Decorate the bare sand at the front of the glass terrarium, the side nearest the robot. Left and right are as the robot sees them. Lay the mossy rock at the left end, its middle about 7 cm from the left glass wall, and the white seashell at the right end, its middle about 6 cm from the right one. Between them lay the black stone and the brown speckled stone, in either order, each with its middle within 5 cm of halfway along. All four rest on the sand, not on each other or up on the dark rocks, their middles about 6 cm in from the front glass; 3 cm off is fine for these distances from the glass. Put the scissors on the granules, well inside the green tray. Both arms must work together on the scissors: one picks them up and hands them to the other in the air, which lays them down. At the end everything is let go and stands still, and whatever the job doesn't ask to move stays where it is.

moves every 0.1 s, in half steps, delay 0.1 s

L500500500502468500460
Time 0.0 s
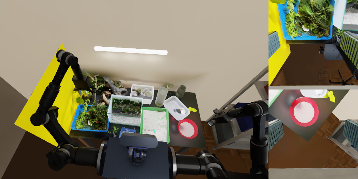C555 R636721344502595530580480557085 L416719387496600501600504491086

L502500502504436500460
L502500502502462500464
L502498502502494500483
hold
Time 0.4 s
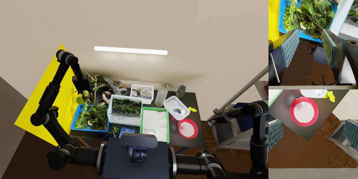C555 R636721344502595530580480557085 L416719387496600501598504519036

L502500502502500500505
hold
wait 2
L516512503500504502500
L555546508502510502500
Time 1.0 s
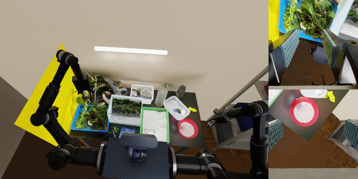C555 R636721344502595530580480557085 L417720387496600502598504518038

L609588506506520502500
L653626487506528500500
L685652451504534494500
L696660406497538488500
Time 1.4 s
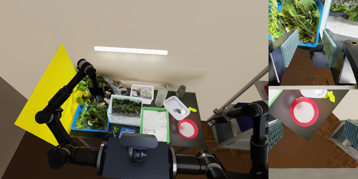C555 R636721344502595530580480557085 L442740386497600506600503504038

L687650364491538483500
L659624342489532481500
L618588353489524483500
L567550401491516489500
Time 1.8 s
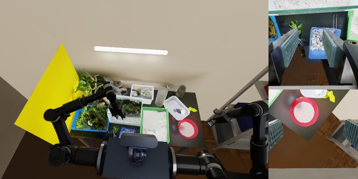C555 R636721344502595530580480557085 L481771355511599499597489478038

L525518460496506496500
L504504494
hold
hold
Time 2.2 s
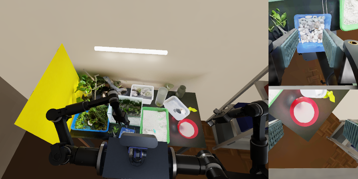C555 R636721344502595530580480557085 L484773350513599496596487476038

hold
L504518500
L514562499
L525606490
L532624478
L534612467
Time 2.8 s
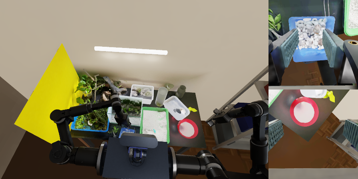C555 R636721344502595530580480557085 L488792349513599497596487476038

L524574472
L511530487
L504506496
hold
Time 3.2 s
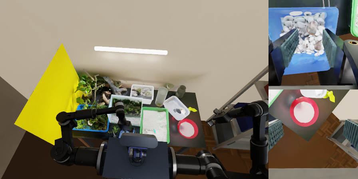C555 R636721344502595530580480557085 L491801345512599496596487476038

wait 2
L504524504
L513572507
L514582505
L508542497
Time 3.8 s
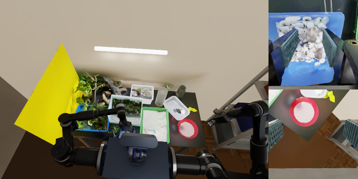C555 R636721344502595530580480557085 L493812346512599496596487476038

L502510496
hold
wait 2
L500500500500500500495
L500500500500500500495
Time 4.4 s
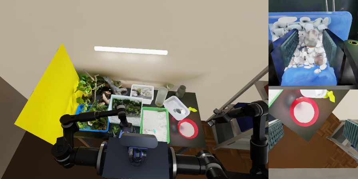C555 R636721344502595530580480557085 L494813346512599496596487476037

L500500502500500500491
L500500500500500500491
L500500500500500500491
L500500500500500500491
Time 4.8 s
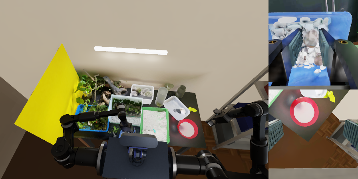C555 R636721344502595530580480557085 L494813346512599496596487476024

L500500500500500500491
L500500500500500500495
L500500500500500500495
L498472500500500500495
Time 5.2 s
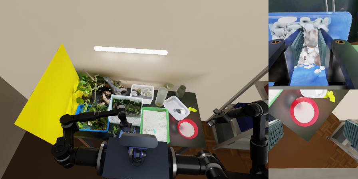C555 R636721344502595530580480557085 L494813346512599496596487476022

L496444500500500500506
L496416502
L494400504
L492394507
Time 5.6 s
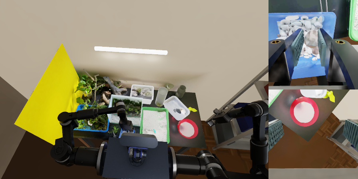C555 R636721344502595530580480557085 L493800346513599496596487476022

L491394509
L484398525
L477404540502498500500
L470416556502492500500
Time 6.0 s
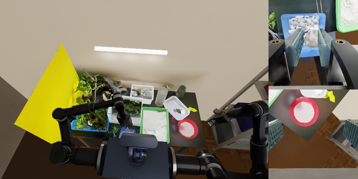C555 R636721344502595530580480557085 L491779349513599496596487475022

L467426567502492502500
L463432575502492502500
L463436577502492502500
L462438579504492502500
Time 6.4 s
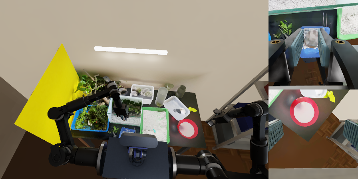C555 R636721344502595530580480557085 L482762366512599499598488481022

L461438577504492500500
L479462544
L495490512
hold
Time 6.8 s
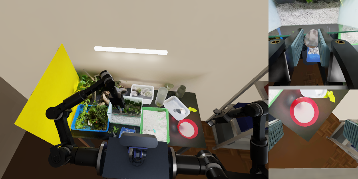C555 R636721344502595530580480557085 L477753376512599501598488485022

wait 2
L501514508
L504554528500498500500
L505606548500496500500
L504650556500494500500
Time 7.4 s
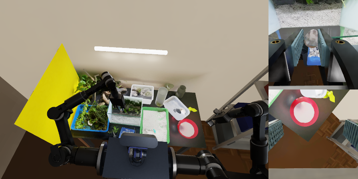C555 R636721344502595530580480557085 L478765381512599501598488486022

L499680548
L494688534500498502500
L489676517
L490644503
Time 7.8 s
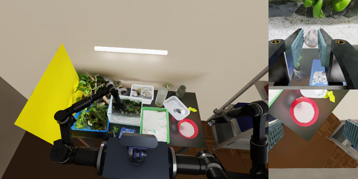C555 R636721344502595530580480557085 L477802390511599502599489488022

L492590497
L496536496
L500508498
hold
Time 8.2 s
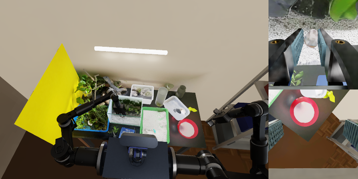C555 R636721344502595530580480557085 L476814389511599502599489488022

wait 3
L500502500
L500504500
L500504500
L500504500
L500504500
L500504500
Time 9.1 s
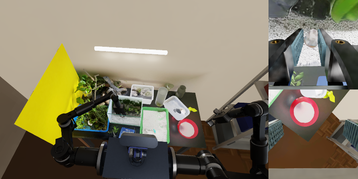C555 R636721344502595530580480557085 L476814389511599502599489488022

L500504500
L500504500
L500504500
L500504500
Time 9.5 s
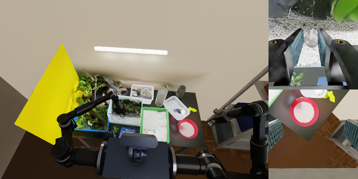C555 R636721344502595530580480557085 L476815389511599502599489488022

L500504500
L500500500
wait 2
L500498498
L500496498
hold
L500500500500500500540
L500500500500500500540
L500500500500500500531
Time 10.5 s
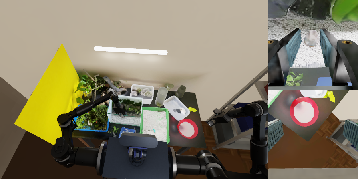C555 R636721344502595530580480557085 L476815389511599502599489488040

L500500500500500500512
hold
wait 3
L498474500
L496446500
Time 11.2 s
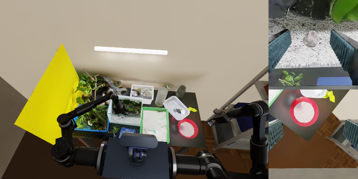C555 R636721344502595530580480557085 L476813389511599502599489488060

L496420502
L498404504
L507400516504502500500
L518404527510504499500
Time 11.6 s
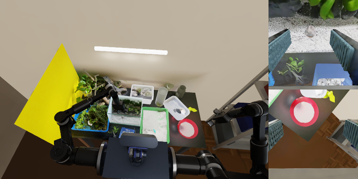C555 R636721344502595530580480557085 L476797390511599502599489488060

L531416542520508499500
L542424553530512500500
L548432561532514500500
L553436564530514500500
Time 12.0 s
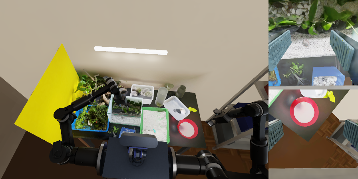C555 R636721344502595530580480557085 L482780399512598517598492480060

L555438566532512500500
L555438566532514500500
L555440566530514500500
L555438566530512498500
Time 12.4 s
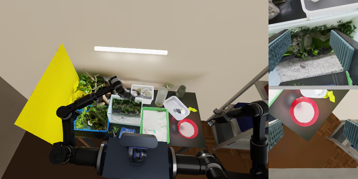C555 R636721344502595530580480557085 L495766415515590540595498468060

L533464536518508499500
L509490509
hold
hold
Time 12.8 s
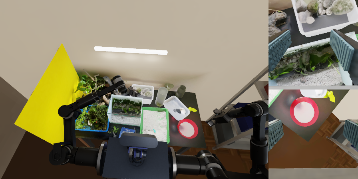C555 R636721344502595530580480557085 L500761420518587547593500464060

L505506510
L519526537504502498500
L535552568508502495500
L542578587510502497500
L543596589512504499500
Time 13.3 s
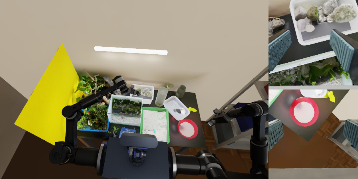C555 R636721344502595530580480557085 L504768431520584550593500463060

L538606579512506501500
L531604562512506501500
L523586540508504503500
L512554521504504504500
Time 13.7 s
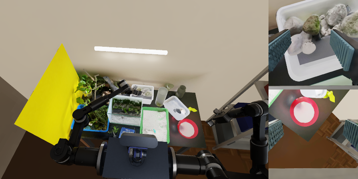C555 R636721344502595530580480557085 L511789446521580557592504460060

L507522508
L502504502
hold
hold
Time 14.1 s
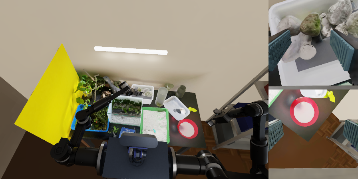C555 R636721344502595530580480557085 L512793448521579557591506459060

hold
L502506506
L509520517
L516534527500500498500
L518544531
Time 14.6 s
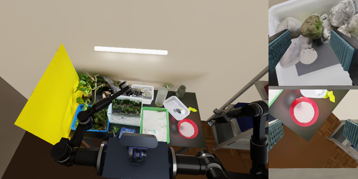C555 R636721344502595530580480557085 L513797452521579558591506459060

L512546531
L508540524
L507526512502500498500
L504510504
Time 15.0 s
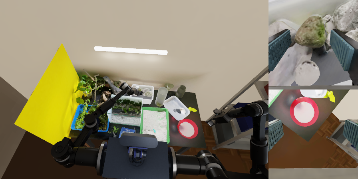C555 R636721344502595530580480557085 L515805457522578558591505459060

hold
hold
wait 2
L500500500500500500495
L500500500500500500495
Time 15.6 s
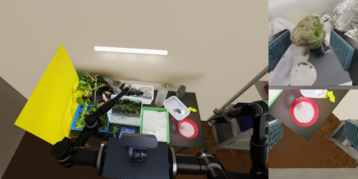C555 R636721344502595530580480557085 L516805457522578558591505459060

L500500500500500500491
L500500500500500500491
L500500500500500500491
L500500500500500500491
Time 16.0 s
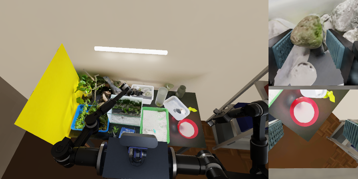C555 R636721344502595530580480557085 L516805457522578558591505459046

L500500500500500500491
L500500500500500500491
L500500500500500500491
L500500500500500500495
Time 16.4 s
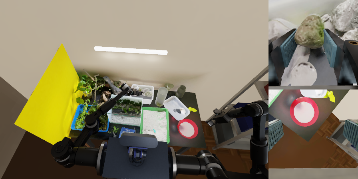C555 R636721344502595530580480557085 L516805457522578558591505459038

L500500500500500500495
L495472490500500500495
L492444478500500500506
L484416471
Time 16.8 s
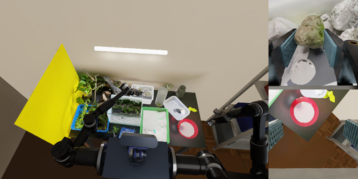C555 R636721344502595530580480557085 L515802455522578558591504459038

L477402466
L469404460496494500500
L465414456492488499500
L460426453486480499500
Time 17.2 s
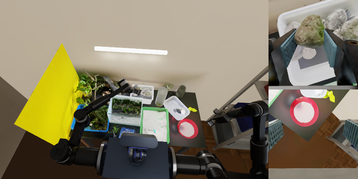C555 R636721344502595530580480557085 L511783447521580557592503462038

L456436451480472497500
L456442447480470497500
L454444445480470497500
L452446445480470497500
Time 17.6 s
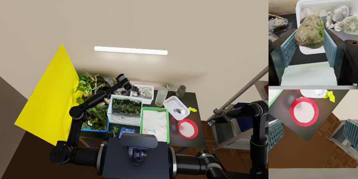C555 R636721344502595530580480557085 L500769434510588546599497484038

L450446445478468498500
L452446443478470498500
L452446443480470495500
L452446443480470495500
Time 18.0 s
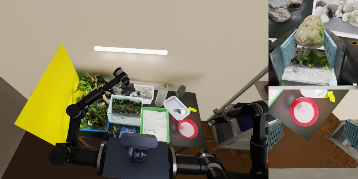C555 R636721344502595530580480557085 L491759423504594535600494505038

L452446445478470498500
L452446443478470498500
L452446443480468497500
L452446443480468497500
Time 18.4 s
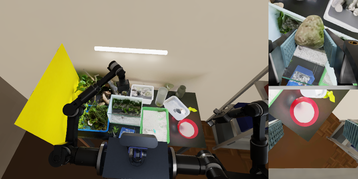C555 R636721344502595530580480557085 L480747409499598518595495532038

L452446443478470496500
L452446443478470496500
L452446443478470498500
L474468468488436497500
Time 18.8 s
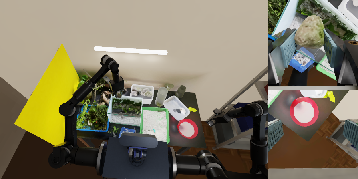C555 R636721344502595530580480557085 L469736397499600501585500553038

L493492492498402498500
L500500500500396500500
L500500500500396500500
L500500500500398500500
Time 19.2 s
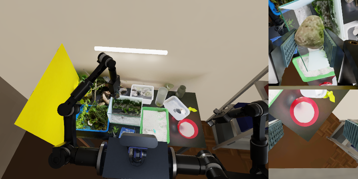C555 R636721344502595530580480557085 L468734396500600499530501595038

L500500500500398500500
L500500500500396500500
L500500500500396500500
L500500500500396500500
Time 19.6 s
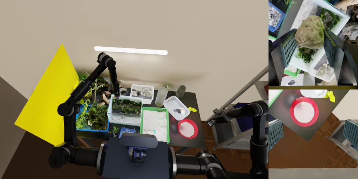C555 R636721344502595530580480557085 L468734396500600499443500582038

L500500500500398500500
L500500500500444500500
L500500500500490500500
hold
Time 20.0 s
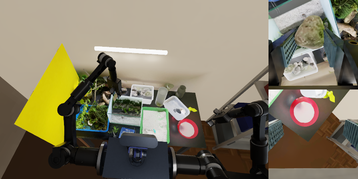C555 R636721344502595530580480557085 L468734396500600499413500549038

hold
L502518504498498500500
L507566516490490501500
L510628521480480501500
L507680516472474504500
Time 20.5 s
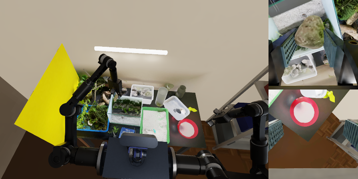C555 R636721344502595530580480557085 L469748399500600492409503542038

L502714496469470508500
L496724470469470512500
L490710449471476514500
L490668443477482512500
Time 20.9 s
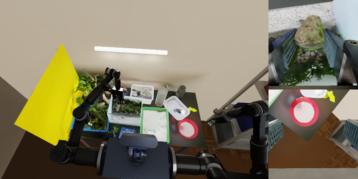C555 R636721344502595530580480557085 L469787396497596473403503523038

L493602456486488507500
L497540480494496504500
L498508496
hold
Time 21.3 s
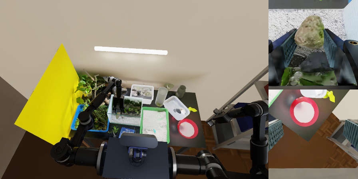C555 R636721344502595530580480557085 L467806389494593464401500516038

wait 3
L500502500
L500504500
L500504500
L500504500
L500504500
L500504500
L500504500
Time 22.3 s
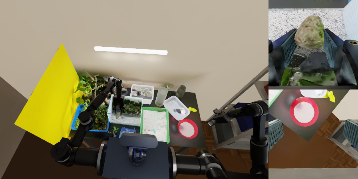C555 R636721344502595530580480557085 L467806389494593464401500516038

L500504500
L500504502
L500504500
L500504500
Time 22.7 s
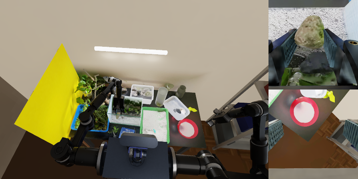C555 R636721344502595530580480557085 L467807389494593464401500516038

L500504500
L500504500
L500504500
L500504500
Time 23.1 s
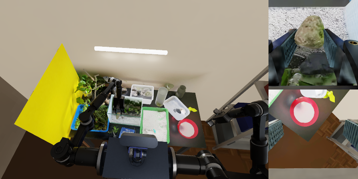C555 R636721344502595530580480557085 L467808389494593464401500516038

L500504500
L500500500
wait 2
L500498500
L500496502
hold
